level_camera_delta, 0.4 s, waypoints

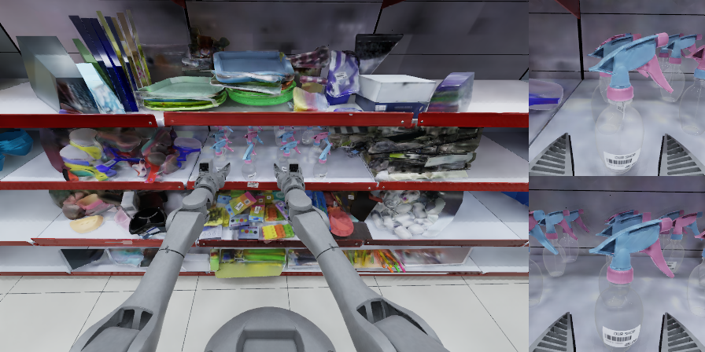R 101 544 690, -1 26 96, 100 -1 2, 92. L -210 546 694, -2 27 96, 100 0 2, 93. Camera 611, 0 66 75, 100 0 0

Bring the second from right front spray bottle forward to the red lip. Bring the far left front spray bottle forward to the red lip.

R500506524500500500502 L502506524501501501501
